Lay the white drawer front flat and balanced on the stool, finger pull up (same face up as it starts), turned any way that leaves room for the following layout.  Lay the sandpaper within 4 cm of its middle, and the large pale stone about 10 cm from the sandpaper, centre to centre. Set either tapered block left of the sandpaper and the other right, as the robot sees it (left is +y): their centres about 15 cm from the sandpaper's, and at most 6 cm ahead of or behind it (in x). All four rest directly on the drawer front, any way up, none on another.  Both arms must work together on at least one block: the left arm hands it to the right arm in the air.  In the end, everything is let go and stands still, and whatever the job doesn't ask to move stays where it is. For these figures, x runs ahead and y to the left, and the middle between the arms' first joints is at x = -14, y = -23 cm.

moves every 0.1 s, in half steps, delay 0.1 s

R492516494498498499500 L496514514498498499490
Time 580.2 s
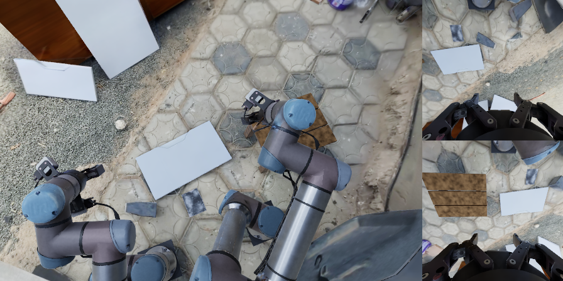C571 R541712349483589543406499465087 L393712296481589542407497464088

R483532485 L495530526499498497490
R463568470493492497460 L487564558495494496490
R446598455489488495460 L479594585494492493490
R428632441484482492460 L472624613492488490494
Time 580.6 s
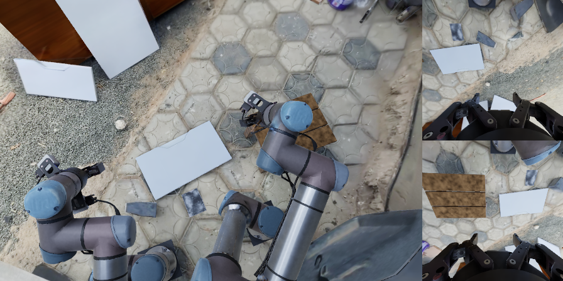C571 R538717346483590541407499463087 L392716300482589541407498463078

R414658428477476492490 L468648633489484486500
R407674420474470490466 L465662644485480484500
R402684416469466490480 L462672650484476482500
R399688412467462489494 L460676653482474481500
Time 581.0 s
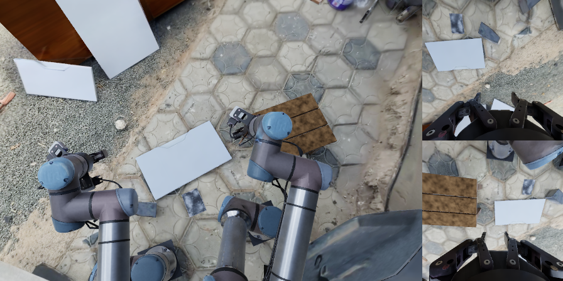C571 R528736338483594530411498454047 L388733316484592536410501457078

R398690411465458490495 L462678654481472480500
R399692409464456492500 L461676656479470479500
R399692409461456493500 L461678656478470481500
R398692407462456496500 L461678658478468481500
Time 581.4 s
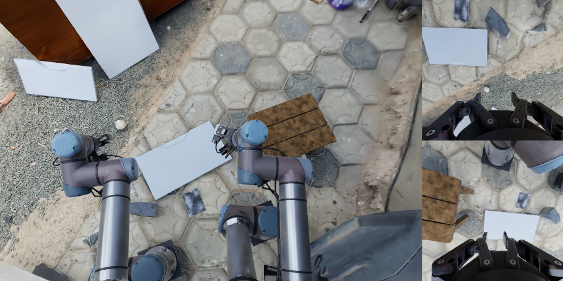C571 R515759328482598513421493440042 L384754335488596526416504446078

R398690407461456498500 L461678658478468481500
R398690407462456500500 L461678658477468483500
R398690407463458503500 L461680658477470483500
R398690407465460504500 L461680658478470486500
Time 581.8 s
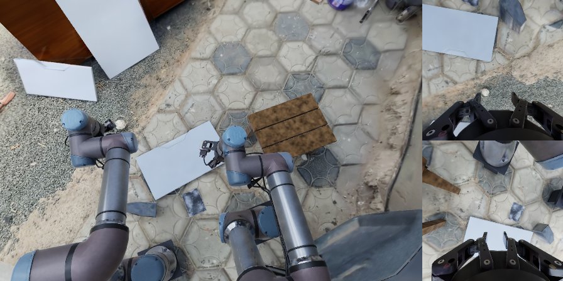C571 R503782317482598494433483428042 L379775354493599516424505435078

R398692407469462506500 L461680656478472486500
R404682412473468505500 L462682654479474488500
R409674414476472504500 L462682654481476489500
R427644429483480503500 L467674639482478492500
